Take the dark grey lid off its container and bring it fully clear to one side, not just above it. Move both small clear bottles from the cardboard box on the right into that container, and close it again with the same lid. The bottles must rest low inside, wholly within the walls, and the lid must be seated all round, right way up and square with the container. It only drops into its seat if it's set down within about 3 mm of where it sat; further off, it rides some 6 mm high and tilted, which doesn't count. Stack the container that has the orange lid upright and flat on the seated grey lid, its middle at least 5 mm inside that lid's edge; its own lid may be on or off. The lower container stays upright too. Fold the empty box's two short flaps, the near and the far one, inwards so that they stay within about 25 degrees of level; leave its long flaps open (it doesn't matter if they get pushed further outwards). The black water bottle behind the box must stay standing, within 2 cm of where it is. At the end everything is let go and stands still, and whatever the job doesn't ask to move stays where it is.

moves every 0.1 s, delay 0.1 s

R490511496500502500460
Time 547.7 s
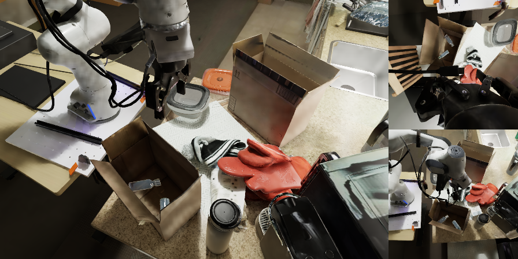C550 R486610359498600497548504588087e397528441

R480521492501505500460
R472530487501507499460
R476524488500506499466
R475525488499506498475
R474526488499506498484
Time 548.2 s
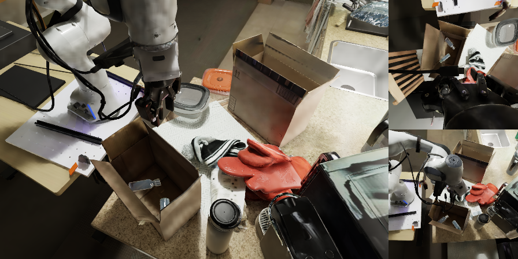C550 R480618357497600499553502585053e397528440

R470530486499507498493
R475523489499505498500
R474524489498505498500
R474526489498506498500
R470531487499506499500
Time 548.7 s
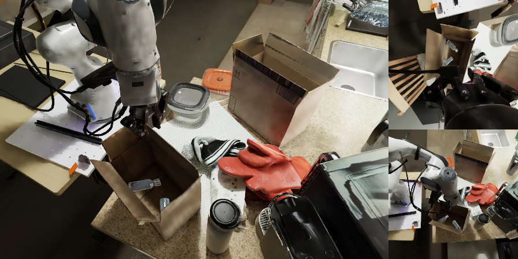C550 R471628353499600501559500580041e396528440

R476523490499505499500
R485529490498503499500
R493535490
R496537490498501500500
R504541495
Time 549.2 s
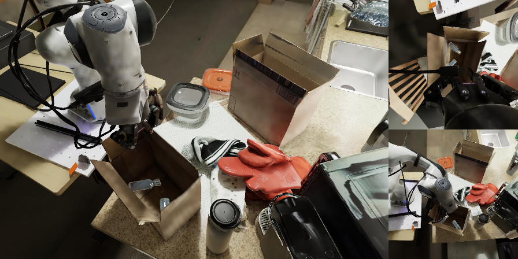C550 R465639351500600501564499577041e397528439

R512542499
R514534501
R523525510
R529516518
R533512524
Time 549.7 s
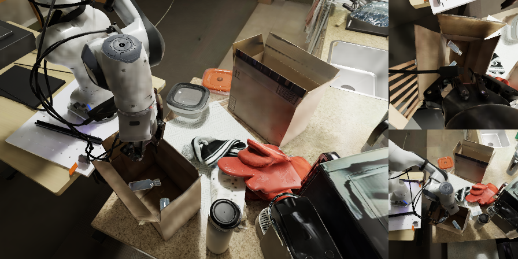C550 R468652352498600500564501577041e404528434

R533511526
R523509519
R518511516
R515512513
R515513512
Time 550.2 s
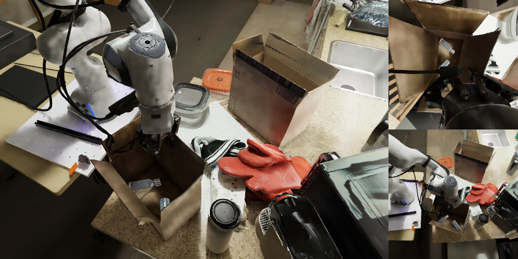C550 R477656359498600500563501577041e407528433

R512510510
R511509508
R510508507
R510507507
R510507507
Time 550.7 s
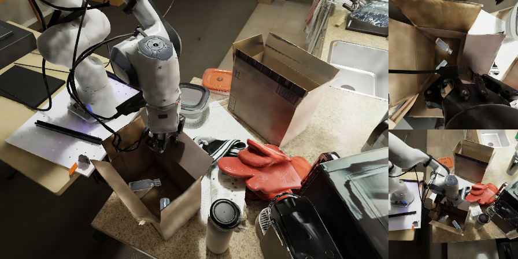C550 R480659362498600500563501577041e410528432

R511507508
R511507508
R509507507
R507505505
R505503503
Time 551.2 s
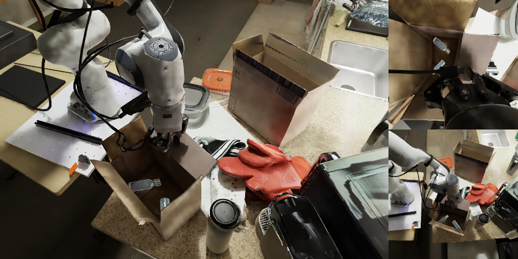C550 R483661365498600500563501577041e411529432

R505502502
R504501502
R503501502
R502501501
hold
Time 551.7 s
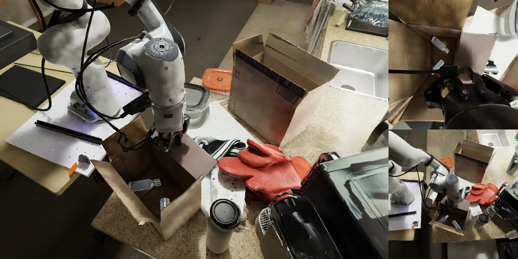C550 R484661365499600500564501577041e412529432

hold
hold
R508485516500498500500
R517471533500496500500
R520465544500495500500
R516462549500495500500
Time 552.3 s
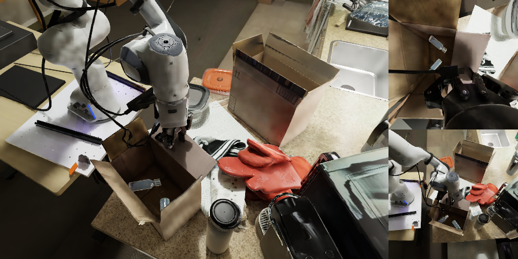C550 R488659369500600499563500578041e411528433

R510464547500495501500
R501473534501496501500
R496483535499496503500
R494491538497496504500
R495495545495495505500
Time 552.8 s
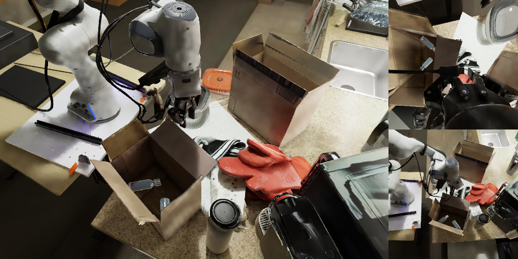C550 R495651384501600499559500581041e404528439

R494495536496496504500
R492497535495496504500
R491500535494496504500
R491503539493495505500
R492501531494496504500
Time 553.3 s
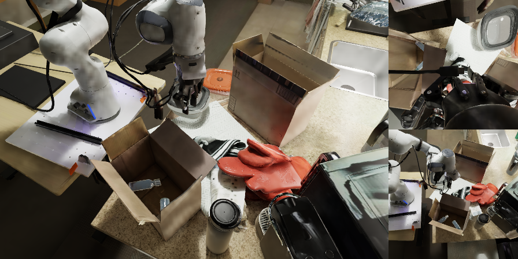C550 R496652400498600495555505583041e401528443

R493501532494496503500
R494502532494495503500
R495503537493495503500
R495502529493496503500
R496502530493496502500
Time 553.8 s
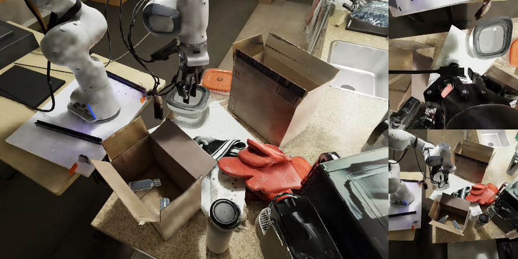C550 R496655415494599490550511586041e400528446

R497502531493495502500
R498504536493495503500
R498502528493496502500
R498504529493496503500
R499505530493495503500
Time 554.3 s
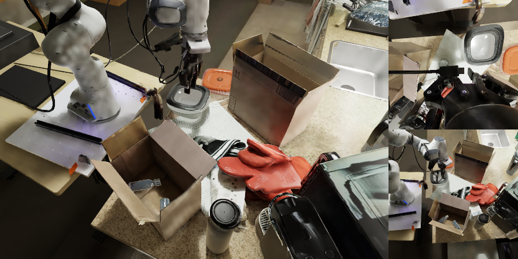C550 R496658430493598484546517587041e401528448

R500507536493495504500
R500505528494496504500
R502505529494496504500
R504504531493496504500
R505505536493495505500
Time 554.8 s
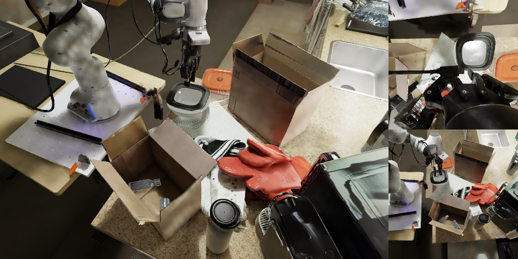C550 R496661444493597478541523588041e403528450

R504503529493496505500
R504503530493496505500
R505504531493496505500
R506505537492496505500
R506503529493497505500
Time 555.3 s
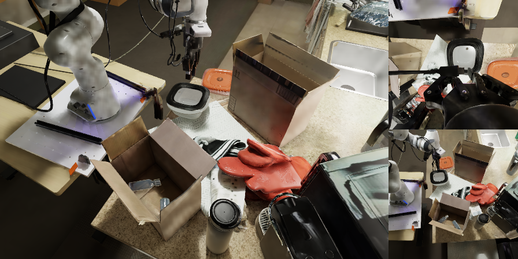C550 R496665458492596473536529589041e410528451

R507509528494497505500
R509514527494497504500
R510518529493497504500
R508515523494498504500
R509517517495499504500
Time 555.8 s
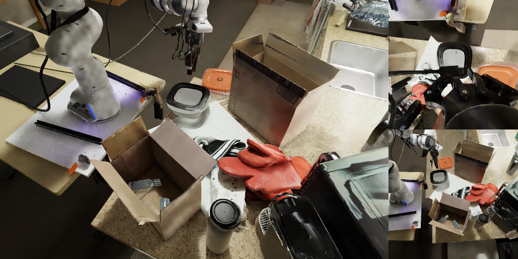C550 R497670471491594468531533589041e421530450

R510517510496499503500
R511517505496500502500
R510515504496500502500
R510512503496499501500
R510509501496499501500
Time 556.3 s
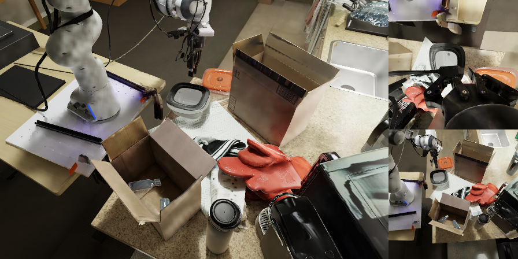C550 R498677477488594467530535589041e433533450

R510507500497499500500
R510506499497499500500
R510506498497499500500
R510506498497499500500
R510504497497499499500
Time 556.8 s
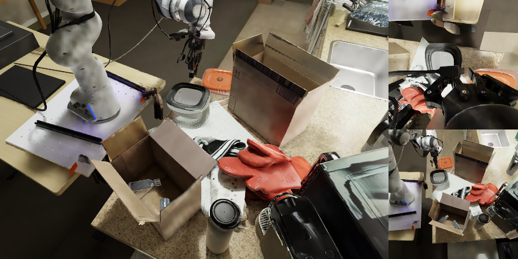C550 R499681479487594467530535589041e438536449

R509502495497499499500
R509500494497499499500
R509498493497499499500
R509498493497499499500
R509498493497499499500
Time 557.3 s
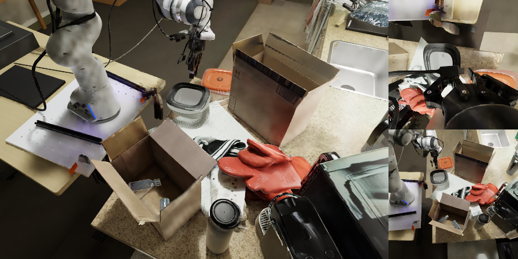C550 R499682480487593467530535589041e440536449

R507498494497500499500
R504498496
R501499497
R500499498
hold
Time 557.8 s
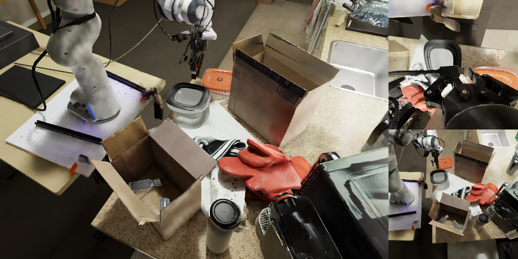C550 R501682478489593465530537588041e441537449

hold
hold
hold
R496505496500499500500
R494510493
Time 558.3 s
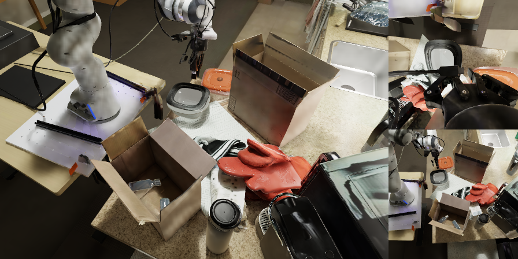C550 R501682478488593464530538588041e441537449

R493512491
R492514492
R493514494
R495513496
R496510499503499499500
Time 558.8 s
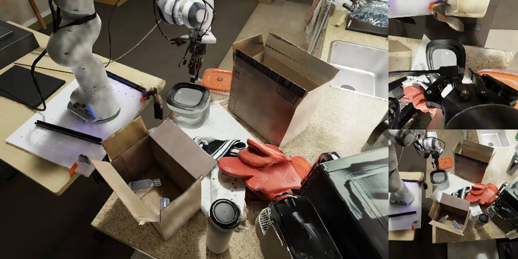C550 R500685475487592462529540587041e443538449

R497510500503499499500
R497510500503499499500
R497512499503499499500
R497511500503499498500
R497509501503500498500
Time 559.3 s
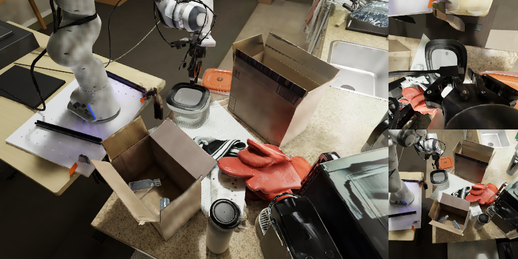C550 R499688473487592462528540587041e445539449

R497506502503500498500
R497504503503500499500
R498503503503499499500
R498503503503499499500
R497502502
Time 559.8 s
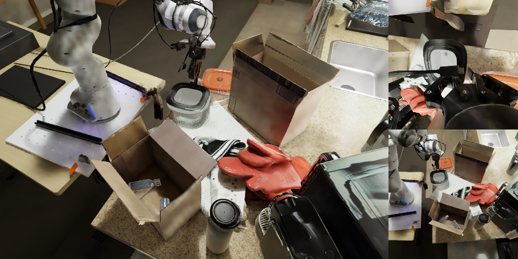C550 R499689473487592463528539587041e445539448

R498501500
hold
R500498499
R501497499
R501497499
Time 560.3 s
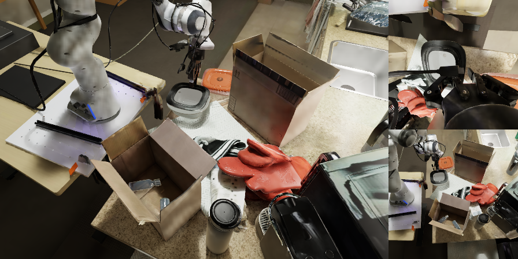C550 R499690474488593464528538588041e445539448

R500497498
R500497499
R500498499
hold
hold
hold
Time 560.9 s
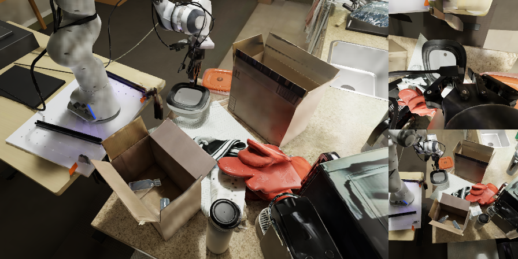C550 R499690474489593464528538588041e445539448

R499501500500500500460
R499500500500501500460
R499500500500501500460
R500500500500501500469
R500500500500501500476
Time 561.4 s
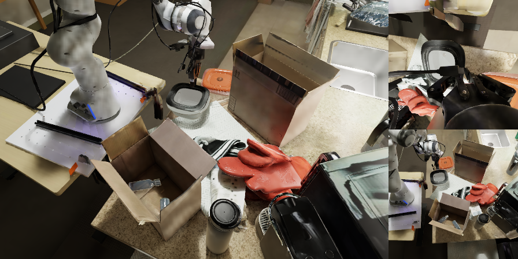C550 R499690474489593464528538588023e445539448

R500500500500501500477
R500500500500501500477
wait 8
R500496500
R500492500
R500479500497500500490
R499468500495499501490
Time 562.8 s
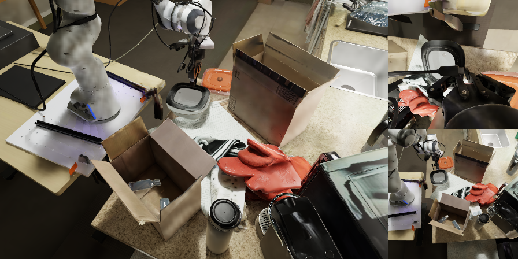C550 R499689474488593465530537588023e443538449

R499459504492494501490
R500454509490490501490
R500463518492483501490
R500474525495477501490
R500485529497473501490
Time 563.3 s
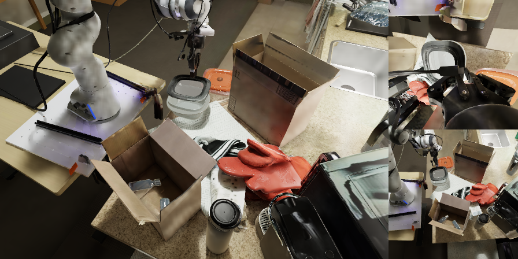C550 R499678477492590458523543587022e437535451

R501491529497470501490
R504494528497469500490
R506496529498468500490
R508498528499468499490
R509499526500467499490
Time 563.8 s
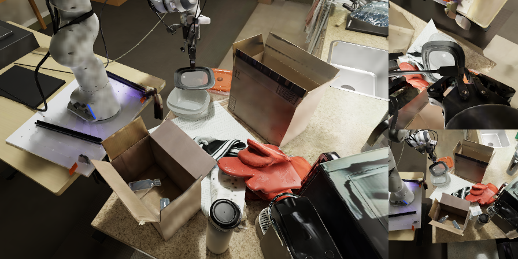C550 R499675488506589456493545589022e434534454

R510501523500467499490
R511501522500467499490
R512501521499468499490
R513502521499468499490
R514503521499468499490
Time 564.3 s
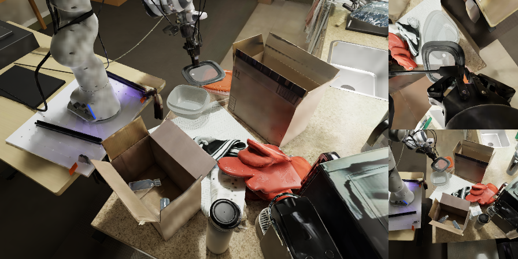C550 R503675495522589461462545581022e433534455

R515506521500467500490
R518509520500467500490
R521512518500468500490
R523516515500468501490
R523519514500468501490
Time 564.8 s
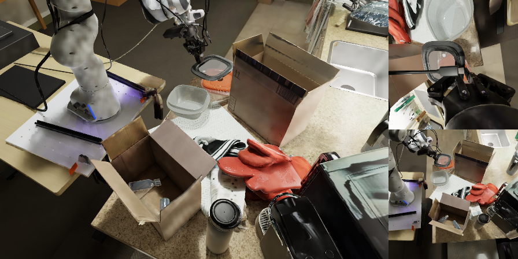C550 R509676501536589471436546562022e435535454

R520525513500474501490
R518530513501479501490
R513534513501486502490
R510535513501491502490
R507533513502495501490
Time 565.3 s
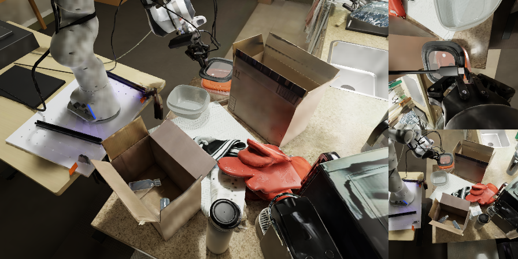C550 R514684502542589480422546543022e443538453

R506528513502497500490
R505524513502497500490
R506519512
R506516511
R506514510
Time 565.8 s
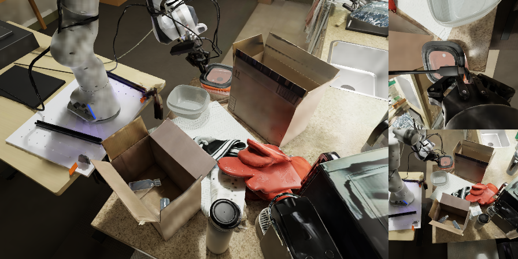C550 R514692503541589482421545542022e450543453

R505514510
R505514509
R505514509
R505511509
R506509509
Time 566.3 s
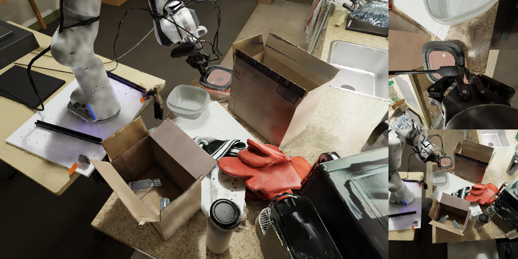C550 R514696503541590482420544542022e453545454

R506506508
R506505508
R505505507
R505505507
R504505506
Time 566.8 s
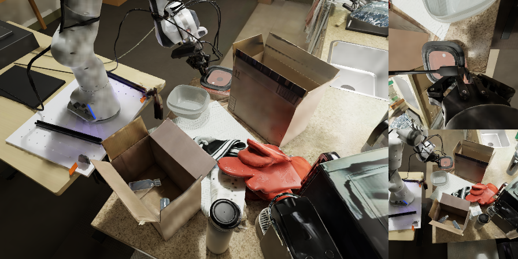C550 R514697504541590483420544541022e454546454

R503504504
R502502502
hold
hold
hold
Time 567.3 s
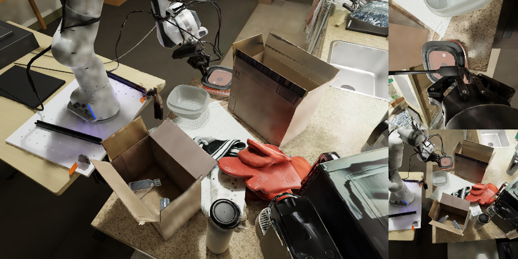C550 R516698505542589484420545540022e455547455

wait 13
R498500499500500500520
R498500499500500500520
R498500499500500500520
R500499500500500500514
R502498501500500499505
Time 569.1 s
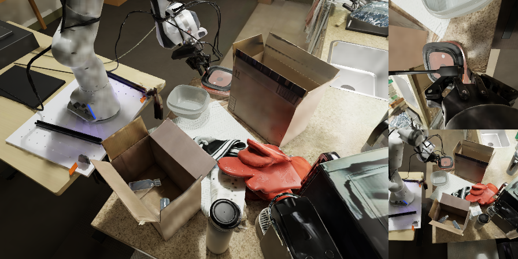C550 R515698505542589483420545541039e455547455

R503497501
R503497502
R503497502
R503497502
R503498502
R502498501
R501498501
R495488502
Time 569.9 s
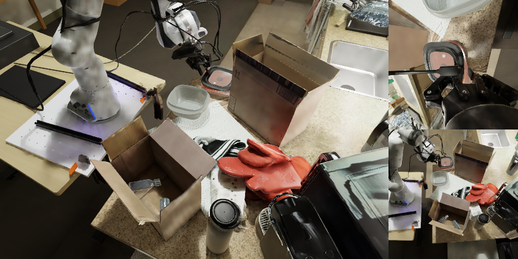C550 R515698505542589483421545541042e455547455

R490477504
R486460495500503503500
R483445484500505506500
R483434469501507508500
R484427459502508509500
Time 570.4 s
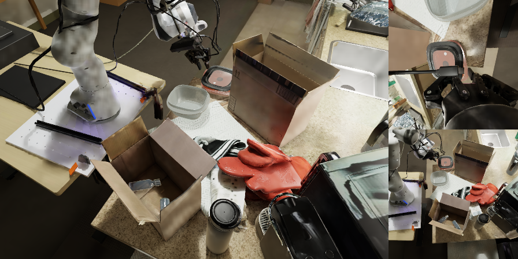C550 R513689506539590482421543545042e447542454

R483431448503511508500
R482435441503513507500
R485455454502508504500
R489473470501503501500
R492489483
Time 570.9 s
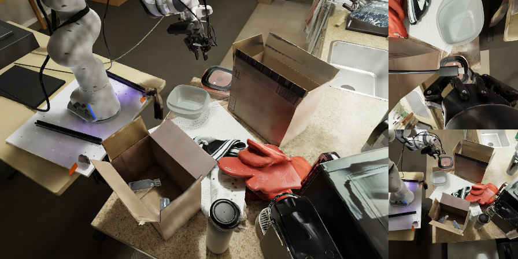C550 R509666492526594479425533557042e421530452

R494499491
R497502496
R499501498
hold
hold
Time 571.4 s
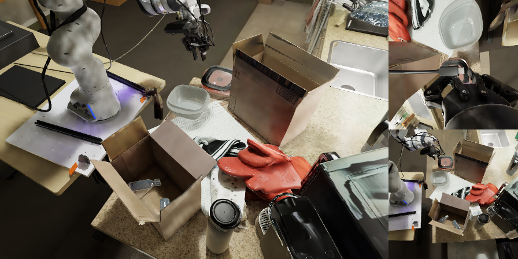C550 R507665488525594478425533558042e415529453

hold
hold
hold
R498494487501505501526
R496488473502510502526
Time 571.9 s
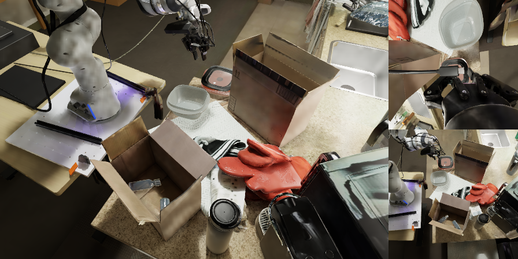C550 R508665488525595480425533558043e414529453

R494483460501514503525
R495484465500511502516
R493483462499512502507
R490484460499513503500
R489483454499515505500
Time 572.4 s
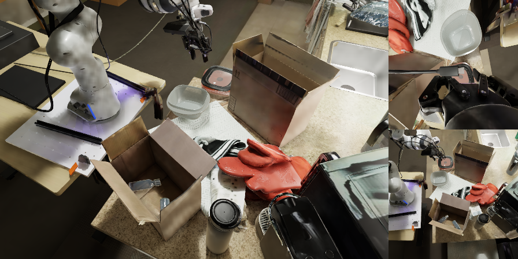C550 R507660478521596480434529569069e406528452

R491486464499512504500
R490486464500512504500
R489486462500513505500
R488485456501515506500
R490487465500512505500
